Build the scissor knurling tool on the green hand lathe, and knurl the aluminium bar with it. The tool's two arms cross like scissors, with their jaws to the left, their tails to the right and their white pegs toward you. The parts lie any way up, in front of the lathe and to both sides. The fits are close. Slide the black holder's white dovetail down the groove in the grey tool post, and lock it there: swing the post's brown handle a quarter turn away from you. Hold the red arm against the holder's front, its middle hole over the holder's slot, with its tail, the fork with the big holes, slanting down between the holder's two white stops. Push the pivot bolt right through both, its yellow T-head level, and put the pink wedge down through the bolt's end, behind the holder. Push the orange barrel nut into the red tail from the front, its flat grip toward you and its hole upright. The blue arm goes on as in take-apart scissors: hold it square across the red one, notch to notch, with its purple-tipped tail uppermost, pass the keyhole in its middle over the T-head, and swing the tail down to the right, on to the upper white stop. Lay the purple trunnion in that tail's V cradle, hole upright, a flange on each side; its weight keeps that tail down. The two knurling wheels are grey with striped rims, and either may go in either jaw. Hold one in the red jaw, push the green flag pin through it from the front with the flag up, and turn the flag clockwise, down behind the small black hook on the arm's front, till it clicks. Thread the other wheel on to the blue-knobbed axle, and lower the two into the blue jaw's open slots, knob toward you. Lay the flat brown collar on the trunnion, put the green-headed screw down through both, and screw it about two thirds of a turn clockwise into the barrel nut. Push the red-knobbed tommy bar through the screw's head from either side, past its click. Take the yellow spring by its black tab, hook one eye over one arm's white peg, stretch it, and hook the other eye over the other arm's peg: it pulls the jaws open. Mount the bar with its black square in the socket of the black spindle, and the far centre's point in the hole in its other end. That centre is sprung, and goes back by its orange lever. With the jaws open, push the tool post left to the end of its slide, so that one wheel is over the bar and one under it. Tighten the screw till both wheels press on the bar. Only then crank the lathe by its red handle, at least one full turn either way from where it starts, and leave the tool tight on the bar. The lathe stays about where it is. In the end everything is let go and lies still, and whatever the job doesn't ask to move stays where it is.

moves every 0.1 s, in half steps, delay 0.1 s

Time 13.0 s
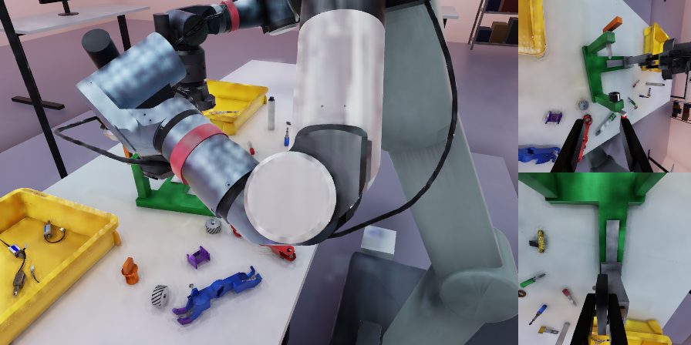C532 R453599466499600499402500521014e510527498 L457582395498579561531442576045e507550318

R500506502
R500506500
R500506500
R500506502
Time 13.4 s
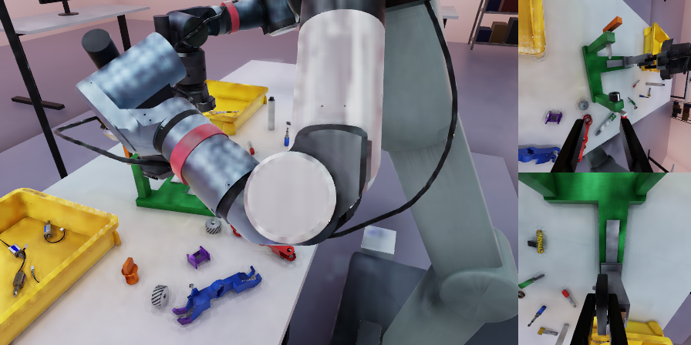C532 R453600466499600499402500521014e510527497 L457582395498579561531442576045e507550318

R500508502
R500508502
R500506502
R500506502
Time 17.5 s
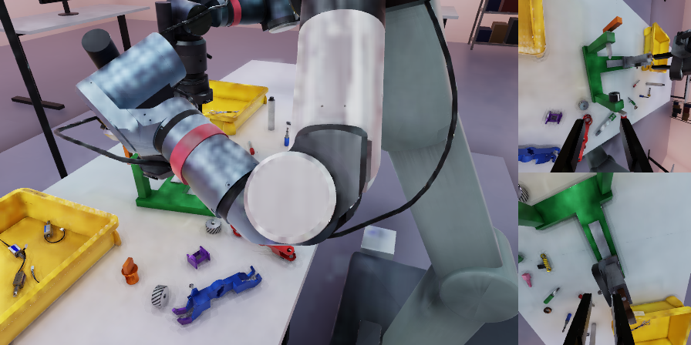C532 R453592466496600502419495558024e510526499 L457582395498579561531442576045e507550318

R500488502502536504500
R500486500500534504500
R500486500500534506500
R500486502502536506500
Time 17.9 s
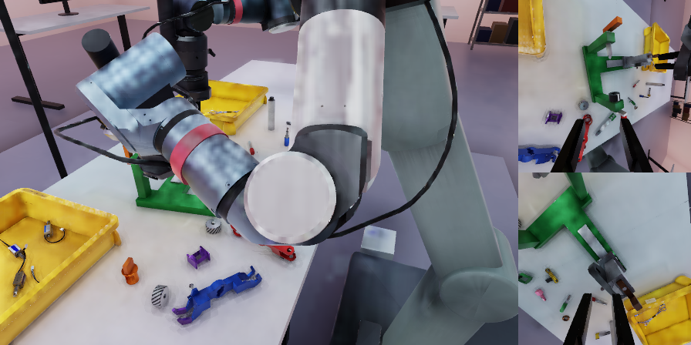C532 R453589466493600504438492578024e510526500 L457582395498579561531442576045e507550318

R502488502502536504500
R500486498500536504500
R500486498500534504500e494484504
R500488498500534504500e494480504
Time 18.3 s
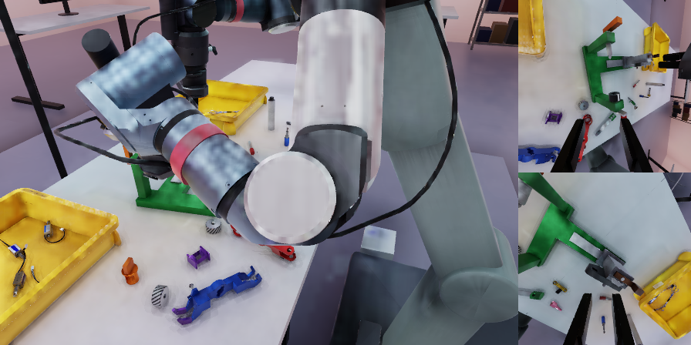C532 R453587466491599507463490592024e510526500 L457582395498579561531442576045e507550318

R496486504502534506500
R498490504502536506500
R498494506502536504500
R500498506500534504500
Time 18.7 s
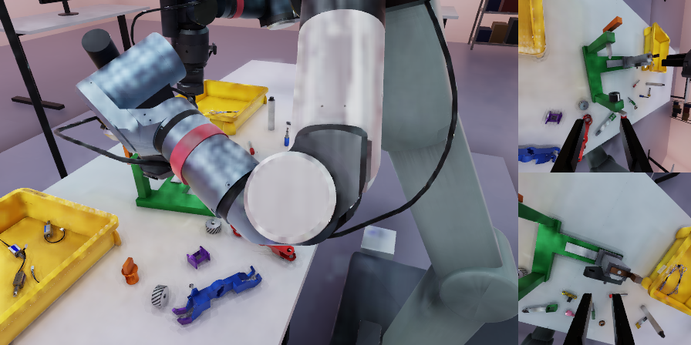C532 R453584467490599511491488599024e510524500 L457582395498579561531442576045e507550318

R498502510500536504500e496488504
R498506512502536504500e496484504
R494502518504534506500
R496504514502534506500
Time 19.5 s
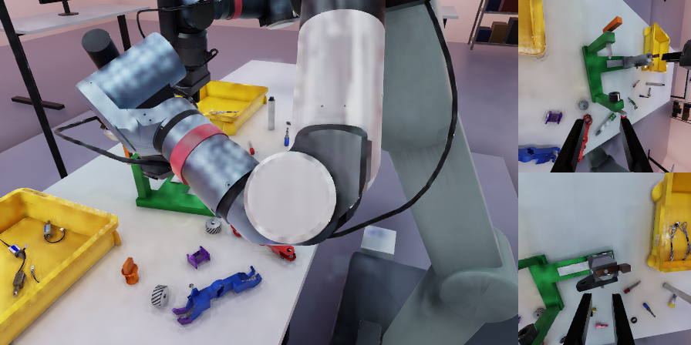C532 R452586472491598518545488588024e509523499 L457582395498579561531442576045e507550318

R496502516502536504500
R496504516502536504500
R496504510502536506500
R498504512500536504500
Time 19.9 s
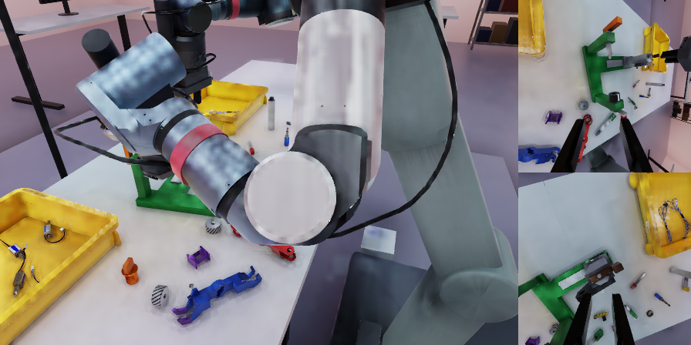C532 R452587475493597521568489572024e508522499 L457582395498579561531442576045e507550318

R498506512500536504500e494492496
R498506512502536504500e494488496
R496502514502534504500
R496504512500536504500
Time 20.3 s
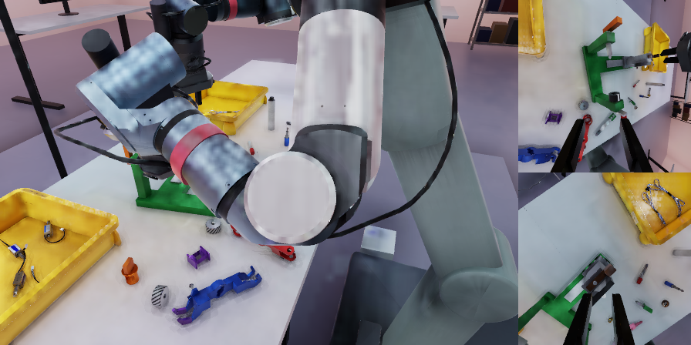C532 R452588478496597523586491550024e507521498 L457582395498579561531442576045e507550318

R496504512500536504500
R498506512502536504500
R500508512502536504500
R500508510500536504500e494490496
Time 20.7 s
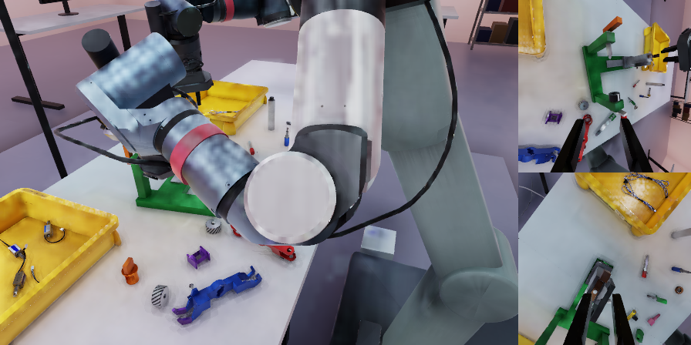C532 R451589481500597525597494524024e507522496 L457582395498579561531442576045e507550318

R500506512500536504500e494488498
R494500516502534506500
R496504514502534504500
R498506510502534504500
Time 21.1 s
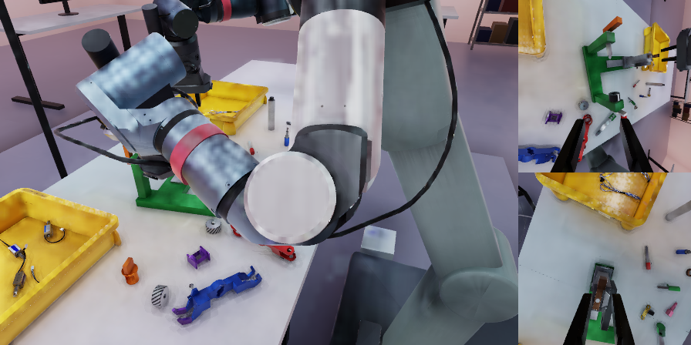C532 R451591483503597525600497497024e506521496 L457582395498579561531442576045e507550318

R498502506500526504500
R498502504500518502500
R500502504500510500500
Re498490500
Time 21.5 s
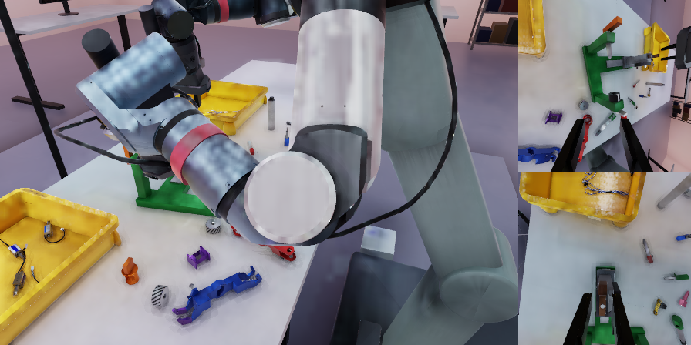C532 R451591485505597525598500480024e505521494 L457582395498579561531442576045e507550318

Re498490502
R498498502
hold
hold
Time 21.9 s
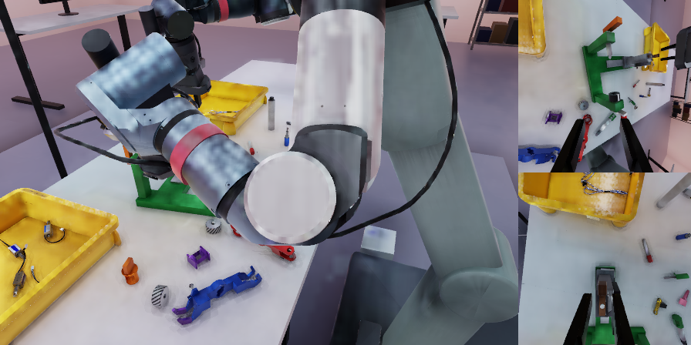C532 R451591485506597525598500479024e505520494 L457582395498579561531442576045e507550318

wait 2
R500512504
R500524510
R504530510
R504528508
R502516504500500500492
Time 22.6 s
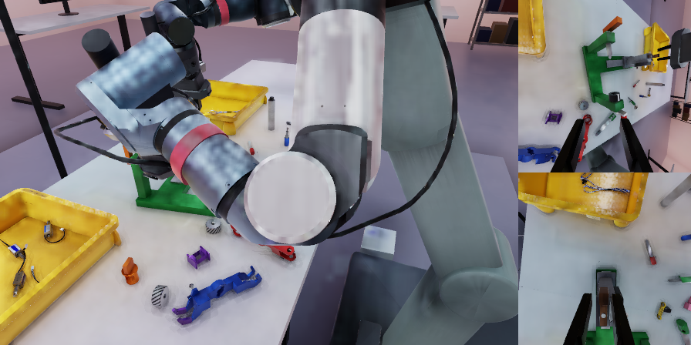C532 R450595486505597525598500479024e505522494 L457582395498579561531442576045e507550318

R502506502500500500492
R502502500500500500495
hold
hold
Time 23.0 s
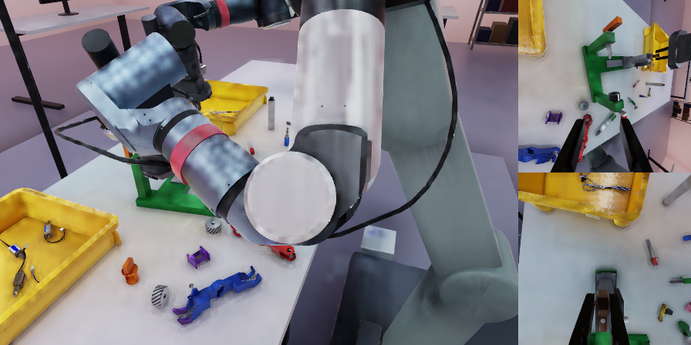C532 R451596487505597525598500479016e506522494 L457582395498579561531442576045e507550318

hold
R498502502500492500500
R496502502500484500500
R492500502500476500500
R488500502500468500500
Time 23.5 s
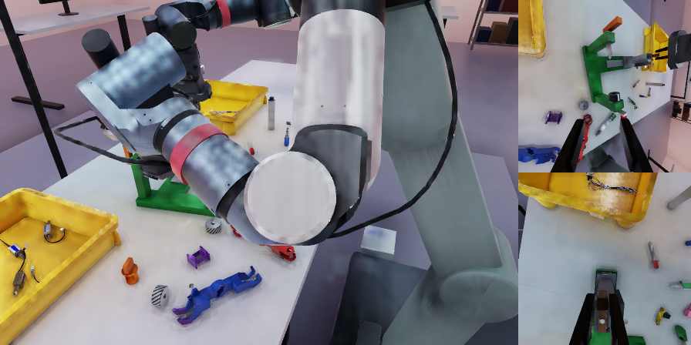C532 R450597487503597525599500488015e506522495 L457582395498579561531442576045e507550318

R486500500500466500500
R486500500500464500500
R486498498500464502500
R486496498500464502500
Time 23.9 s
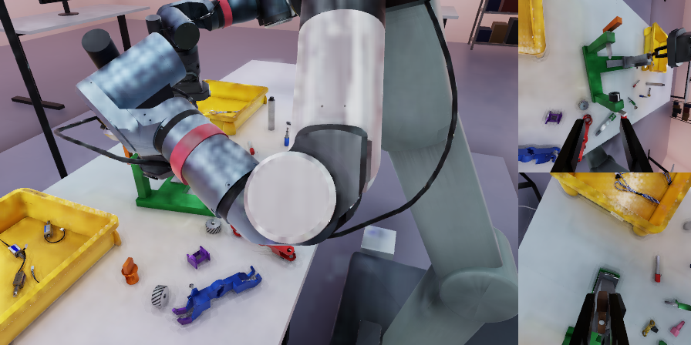C532 R447597487497597524599499515015e507522496 L457582395498579561531442576045e507550318

R488498498500464500500
R488500498500466500500
R488500496500466502500
R488500494500464502500
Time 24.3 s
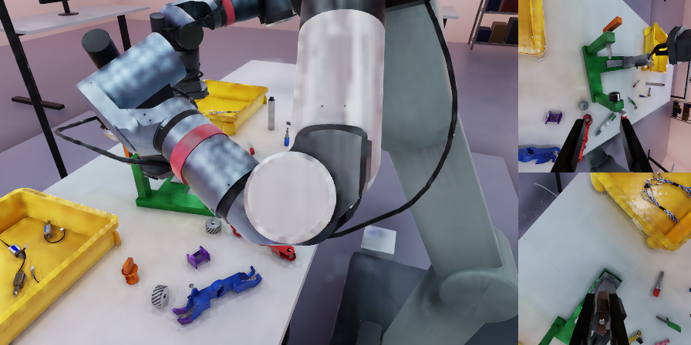C532 R445597486490597523591500541015e508521498 L457582395498579561531442576045e507550318

R488500494500464500500
R490500492500464500500
R490498492500464500500
R490498490500464500500
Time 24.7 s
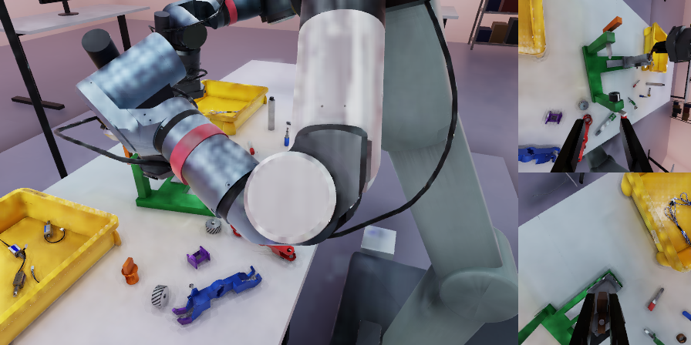C532 R442597485484597519576500565015e509520500 L457582395498579561531442576045e507550318

R492498490500466502500
R492498488498466502500
R494500488498464500500
R494500488500464500500
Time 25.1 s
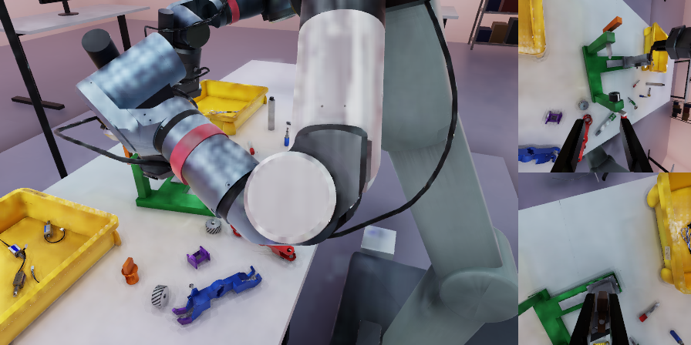C532 R440597483479597514556501583015e510520502 L457582395498579561531442576045e507550318

R494502488500464500500e506510504
R496500488500464500500e508512504
R498500486498470500500
R498500488498474500500
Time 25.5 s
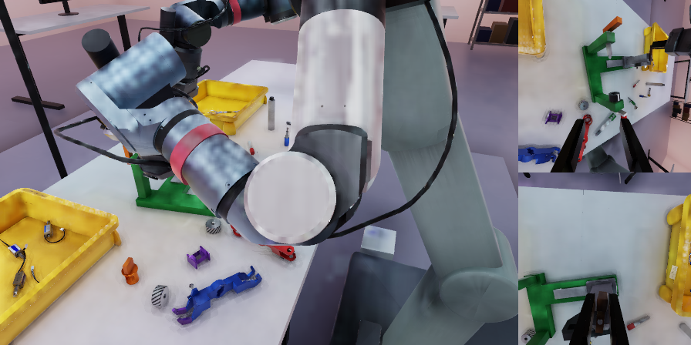C532 R439597481476597508532500595015e511521503 L457582395498579561531442576045e507550318

R498500490500478500500
R498500490500480500500
R500500492498482500500
R500500494498484500500
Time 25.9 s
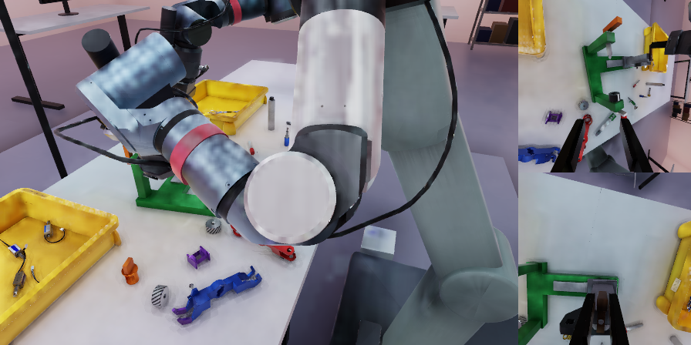C532 R438597479475597503515500599015e511521504 L457582395498579561531442576045e507550318

R500500494500492500500
R498500494
R498500494
R500498494
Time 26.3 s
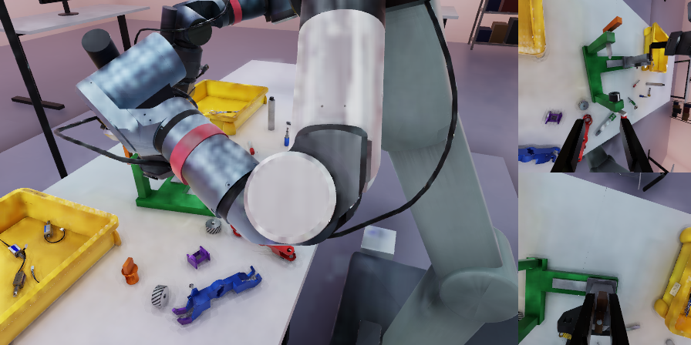C532 R438597479475597502511500599015e511521504 L457582395498579561531442576045e507550318

R500498494
R500498494
R500498494
R500498496
R500496496498508500500 L516512496496506500500
R502492498500516500500 L532526491492510500500
R504488500502520500506 L556546483484516496500
R504484502502524502506 L572556479478520496500
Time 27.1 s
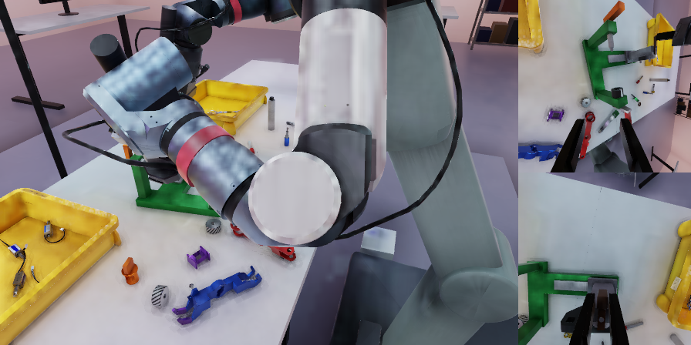C532 R439596478475597504519500598017e512520505 L462586393501582558535445576045e509550317

R520472510498514502507 L580562477476522496500
R536460515492504504500 L584564476476524494500
R567472537484506506500 L586566476474524494500
R593486548476506506500 L584566476474524496500
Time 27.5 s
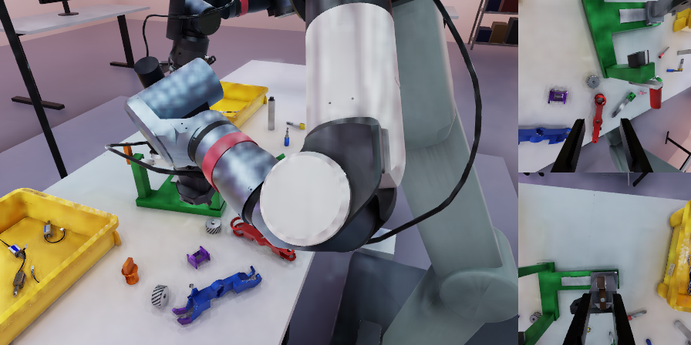C532 R445589479473596501527506596024e517518512 L478599389512590541546458578045e514549315

R607492558474508506500 L582560478478522496500
R607490556474508508500e637488577 L578556479480520494500
R607492556476506506500e641476561 L560544485484516496500
R609494556476508506500 L544532489488512496500
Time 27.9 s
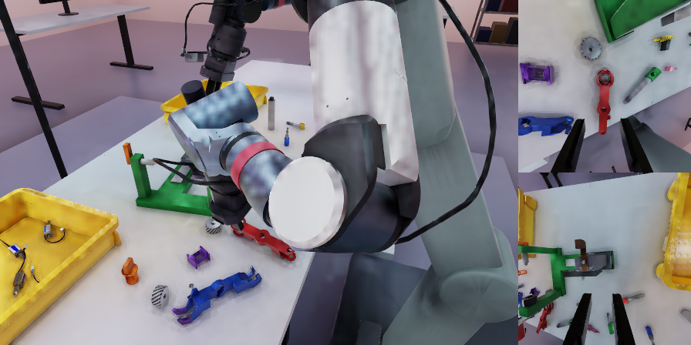C532 R466586488466593483529527592025e542514529 L493611384519595524557470576045e517549315

R607492556474508506500 L524516496494506498500
R609494556474508506500 L506504500e488494494
R605492556478508506500 Le486492492
R595496548480506502500
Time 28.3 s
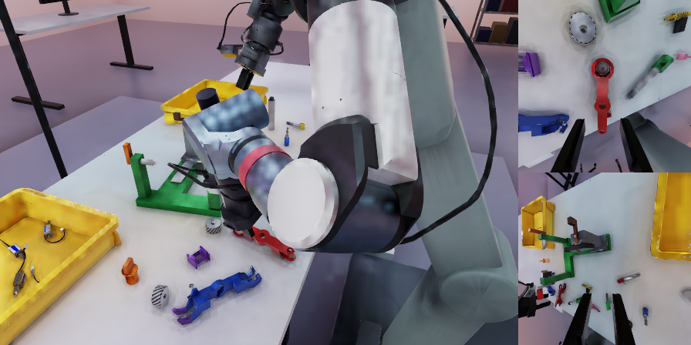C532 R487583497459584465529548583025e567500535 L497614383520596519560472575045e517549316

R561500535490506500500
R545500529492508500500
R546496525490504502500
R532504521496504498500
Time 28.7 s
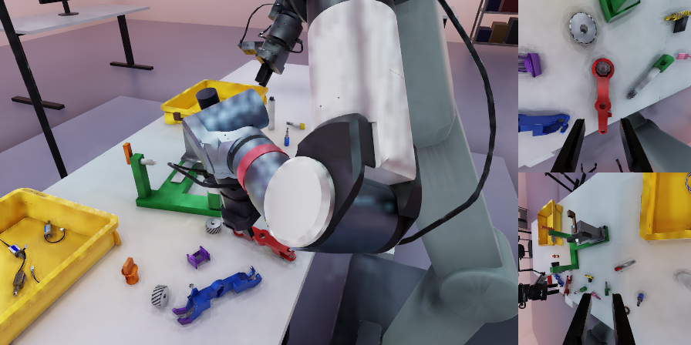C532 R499582502455579458529557577025e575489534 L497614383520596519560472575045e516549315

R514506512
R502500504
hold
R502502504
R502502504
hold
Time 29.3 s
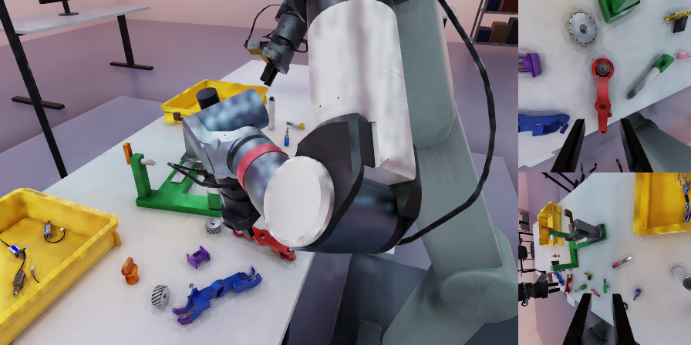C532 R502582504456579458531558575025e576486533 L497614383520596519560472575045e516549315

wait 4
L506520502
L510540506
L514548506
L512548508502500500500
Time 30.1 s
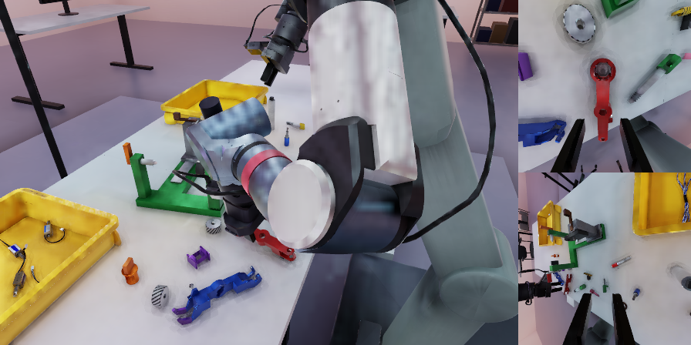C532 R502582505456579458531558576025e576486533 L498619384520596519560472575045e518550316

L510538506
L510530504
L504516502
L502506500
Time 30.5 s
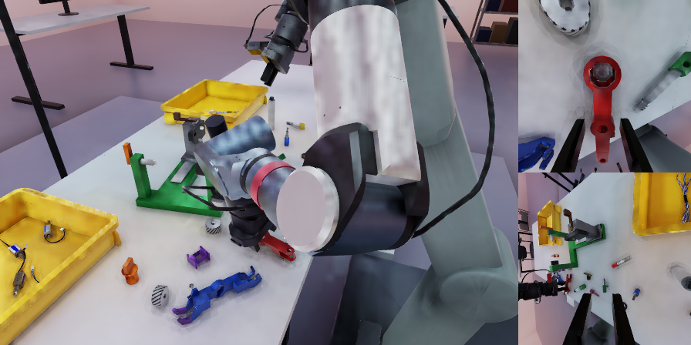C532 R502582505456579458531558576025e576486533 L500626385520596520560472575045e520552318

L498502500500500500460
L500502500500500500460
L500500500500500500469
L500500500500500500469
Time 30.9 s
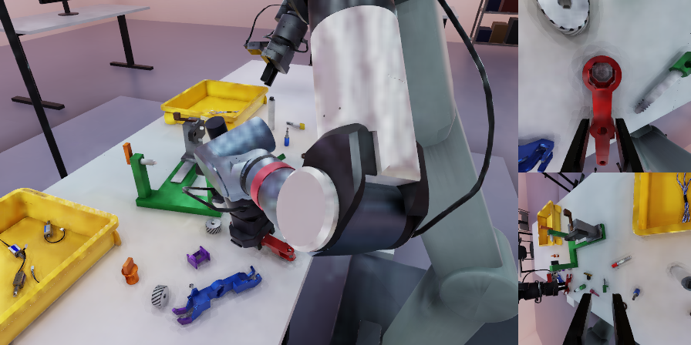C532 R502582505456579458531558576025e576486533 L500627385520596520560472575032e520552318

L500500498500500500469
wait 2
L500484500
L500468500
L500462500
L500462498
L500478498
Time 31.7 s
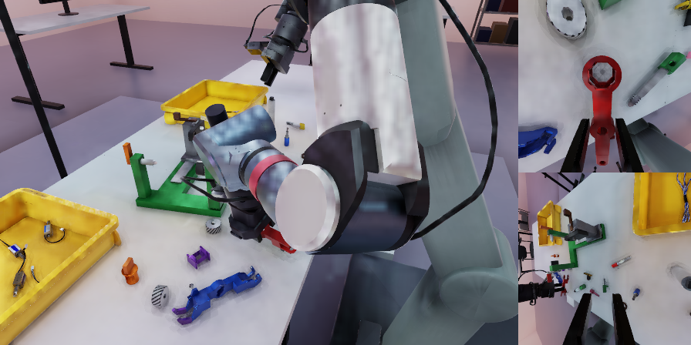C532 R502582505456579458531558576025e576486533 L500620386520596520560471575032e519551317

L498494498
hold
hold
L500480500504498494490
L502458500510498490490
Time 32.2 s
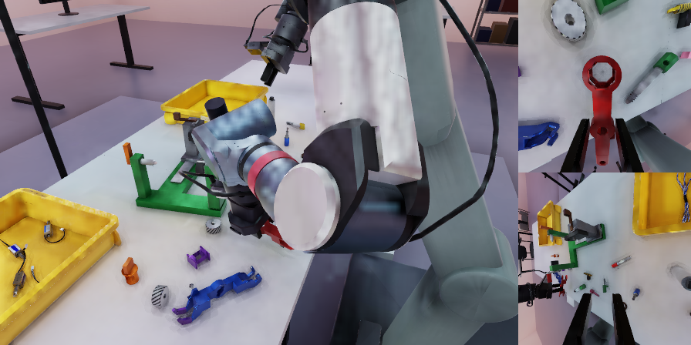C532 R502582505456579458531558576025e576486533 L500618386521595521560470574032e519550316

L498432500518496486490
L500414498524496480490
R502496488492496500500 L496406498524494480490
R504494478484494500500 L496404498524494478490
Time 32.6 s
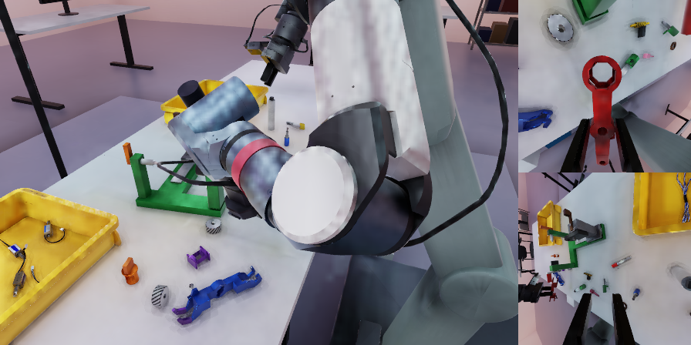C532 R502582504456579457530558575025e576487533 L501602386533587536552452570032e517545311

R503494464474492498500 L498412510526496478490
R503490456468488499500 L496422520526494478490
R503488452466486501500 L497436536526494478490
R503488450464486501500 L497448550528494477490
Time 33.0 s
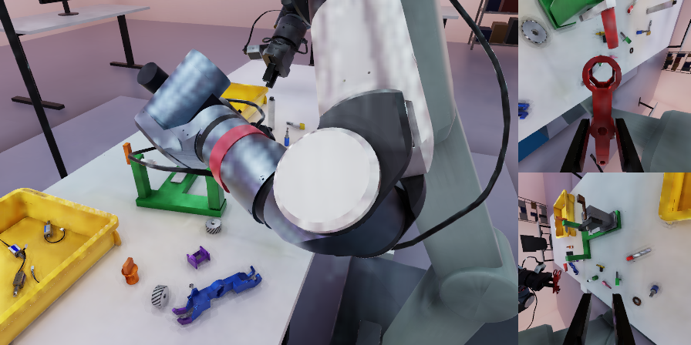C532 R503580496461569439525572565025e577493534 L501584390545572553539431560032e516542309

R501488450464488499500 L497460570528494477490
R499486450464488501500 L498472582528494477490
R501486450464486501505 L500480594530494475490
R501486448464486501505 L500486600528494475490
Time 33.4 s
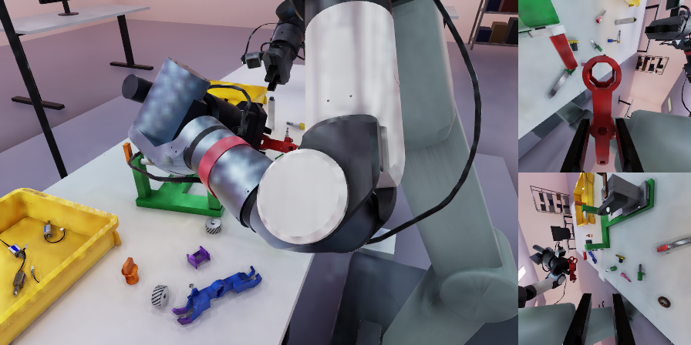C532 R505578486469550419520587546026e575506534 L501577404553551568523414546032e512549317

R501484448464486501500 L500488604528494475490
R503486450464486499500 L500486604530494475490
R501486450464486499500 L500486604530496475490
R501486448464486501500 L500486604528496475490
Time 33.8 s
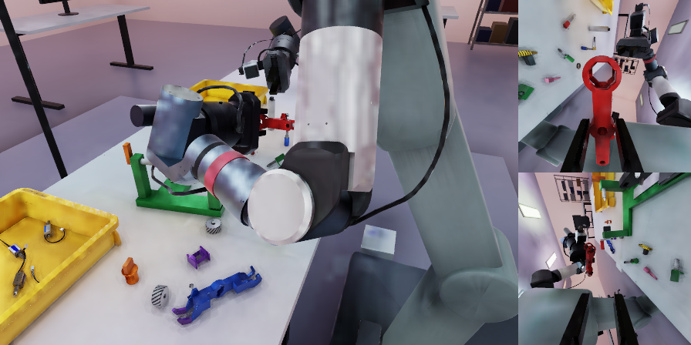C532 R506575475479527406517596523029e572520532 L500574426557526578505404528032e511560331

R501486450464486501500 L500486600528494477490
R503486452464484501500 L502488594526496478490
R499488448474488500500 L501490574520498482490
R495490444482492500500 L501490556516498488490
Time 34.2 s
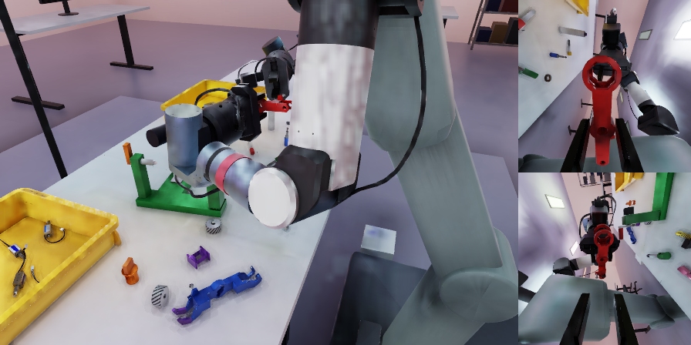C532 R507572465489502401516599501029e566532527 L500572445557502582489401510032e511566347

R497492446490496500500e498532480 L501494528508498494490
R497494448e504522486 L500498510e486496492
R497498472 Le486494486
R500498492
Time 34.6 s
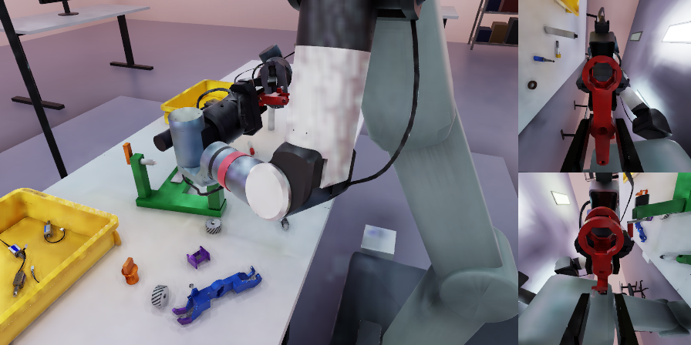C532 R506571455492496400516599495029e565538524 L500571450555495583484401505032e510567352

hold
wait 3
R498500484
R497500468
R499500462
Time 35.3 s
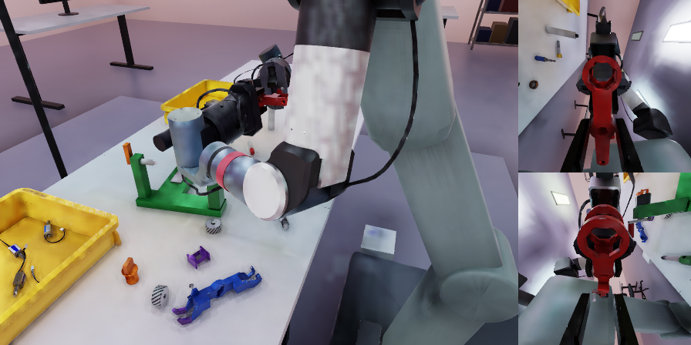C532 R506571453491496400516599495029e565538523 L500572450556495583485401505032e509567351

R499500462500500498500
R497500468
R500498474
R500498486
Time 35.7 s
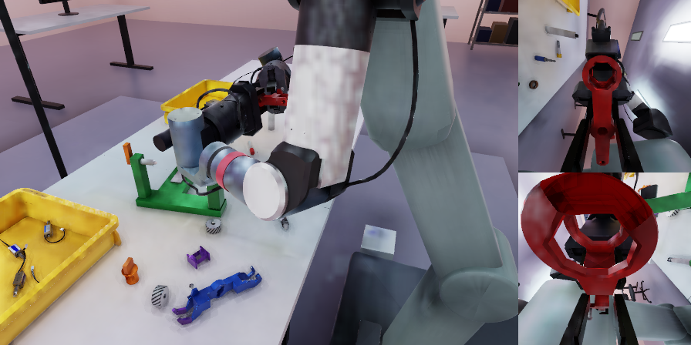C532 R506571446491497400517598495029e565540522 L500572450556495583484401505032e509567351

R500498496
R500500500500500500470
R500500500500500500470
R500500500500500500480
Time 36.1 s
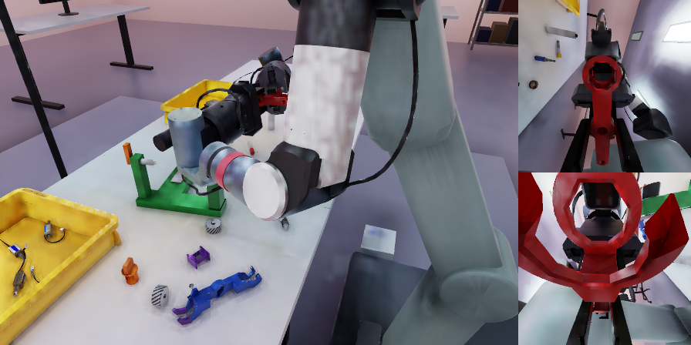C532 R506571445491497400517598495020e565540522 L500572450556495583484401505032e509567351

R500500500500500500480
R500500500500500500480
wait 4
L500500500500500500514
L500500500500500500513
L500500500500500500510
hold
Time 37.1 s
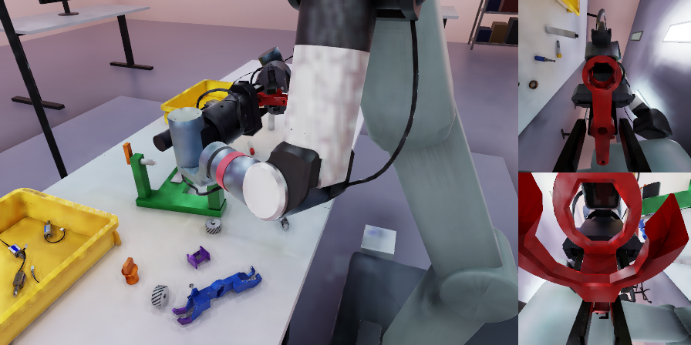C532 R506571445491497400517598495020e565540522 L500572450556495583484401505043e509567351

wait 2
L488500480
L473502460
L467506453
L471504455
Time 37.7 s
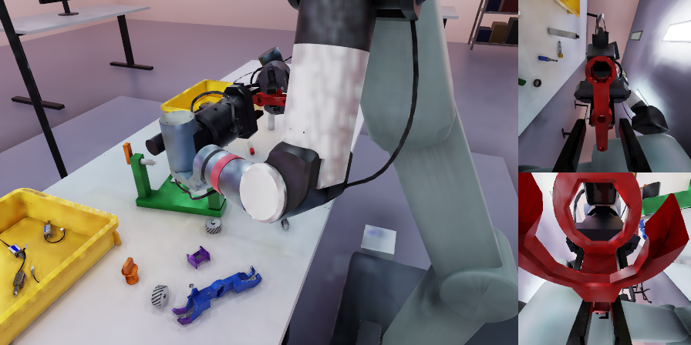C532 R506571445491497400517598495020e565540522 L497572445556495583485401504043e508566349

L484502474
L494502492
hold
hold
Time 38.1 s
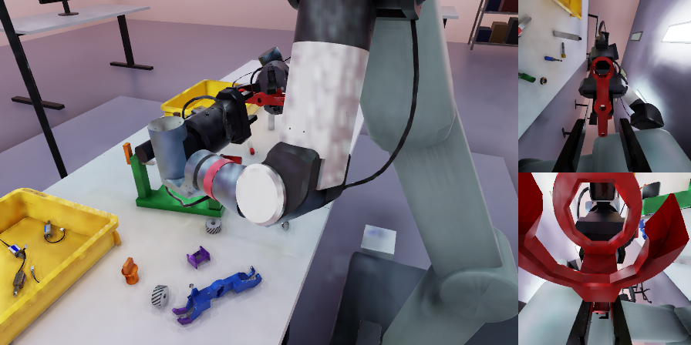C532 R506571445491497400517598495020e565540522 L494572441556495583485401505043e507565346

hold
R490500512498504494490 L504498494496502506500
R480500524498510490490 L510496490494502512500
R467498543498518484490 L516494484490504522500
R459500555496522478490 L520494478485506528500
R455502561496524476490 L520492476485506532500
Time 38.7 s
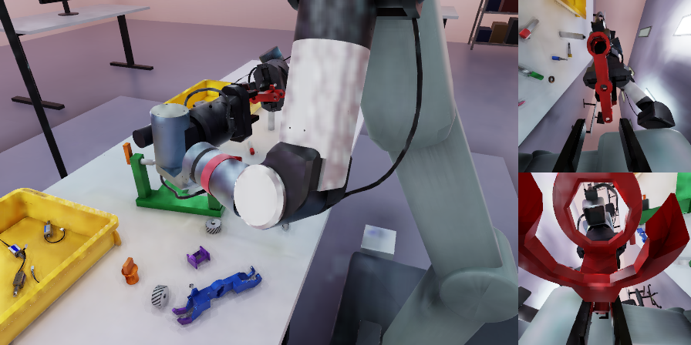C532 R500571451482496402526596491020e566539523 L496571439558507581497401511043e506564342

R455500561496524474490 L520492476485506532500
R457504549496524474490 L514492480485506532500
R461510537496526476490e522512492 L506492482485508534500
R468518517494526476490e532520483 L494492488485508534500
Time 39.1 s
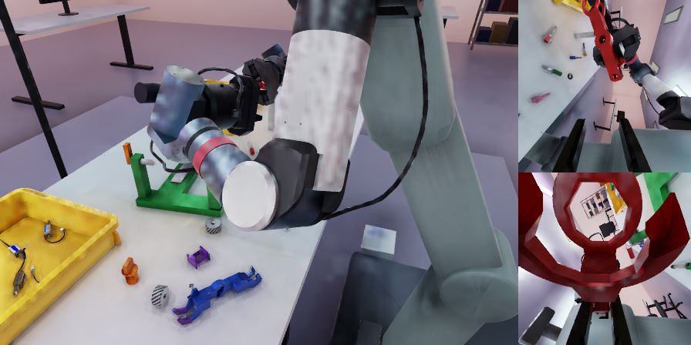C532 R491571462464498407542589481020e568537524 L500569434557530577521405522043e502560335

R474522498494526476490 L486492492485508534500
R482530474494524474490 L478492498485508532500
R487536458494524476490 L472494503485508532500
R493540446492522476490e531534465 L468494503485508534500
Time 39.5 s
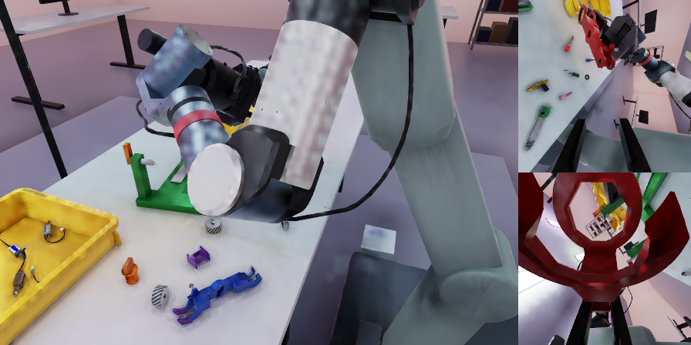C532 R485577460446503416552579469020e574541521 L496568433551552569544416531043e492556335

R493538444492520476490e529536463 L466492503485508534500
R493528456496516484490 L464492505485508534500
R497520468498512488490 L464492505487508534500
R500510484498506494490 L466492505487508534500
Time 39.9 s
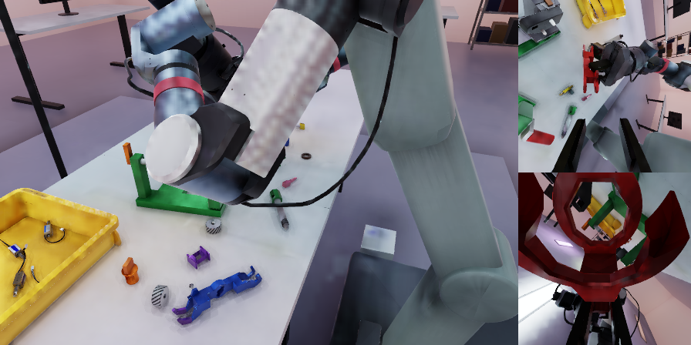C532 R484585451436508424559569458020e578546515 L489567433539571559565433538043e481550340

R502502494 L466492505485506532500
L476504512488506526500
L486518518492504520500
L500530520496502508500e490494514
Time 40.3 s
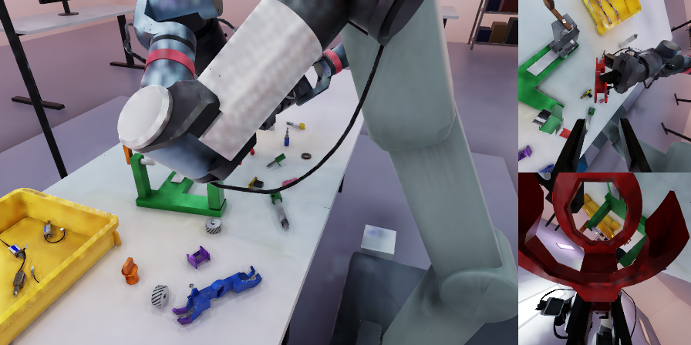C532 R484586449435509425559568457020e579547514 L483567435525583550578452540043e473545346

L510534522e498502508
L504524510
L504506504
hold
